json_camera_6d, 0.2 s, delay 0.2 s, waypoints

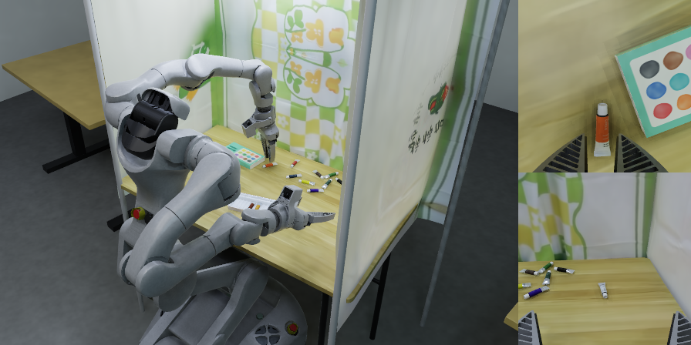R 182 113 1728, 61 -9 79, 76 37 -54, 119. L 42 -64 2195, 10 75 66, -46 -55 70, 27. Camera 1235, 0 -83 -56
{"right": {"position": [0.182, 0.113, 1.728], "rotation": [0.243, -0.924, -0.295, 0.758, 0.371, -0.537], "gripper": 0.119}, "left": {"position": [0.042, -0.064, 2.195], "rotation": [-0.882, 0.372, -0.289, -0.460, -0.549, 0.698], "gripper": 0.027}}

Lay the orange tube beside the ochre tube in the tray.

{"right": {"position": [0.182, 0.113, 1.728], "rotation": [0.243, -0.924, -0.295, 0.758, 0.371, -0.537], "gripper": 0.119}, "left": {"position": [0.038, -0.062, 2.196], "rotation": [-0.883, 0.370, -0.290, -0.460, -0.552, 0.695], "gripper": 0.027}}
